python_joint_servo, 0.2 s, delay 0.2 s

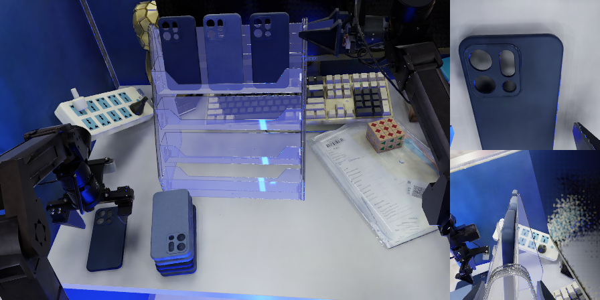R joints 10 167 179 3 -76 31, 579 -31 301, 7 100 5, 95 -5 -30, 41. L joints 15 106 73 -57 1 7, 320 387 42, -1 0 -100, 15 -99 0, 87. Camera -121 2 766, 65 15 -74, 9 -99 -12
right.servo_j([0.182, 2.917, 3.126, 0.054, -1.329, 0.536])
right.gripper.move(0.041)
left.servo_j([0.257, 1.858, 1.277, -0.988, 0.010, 0.117])
left.gripper.move(0.087)

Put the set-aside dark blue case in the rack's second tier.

right.gripper.move(0.026)
left.servo_j([0.261, 1.877, 1.234, -0.923, 0.014, 0.121])
left.gripper.move(0.088)
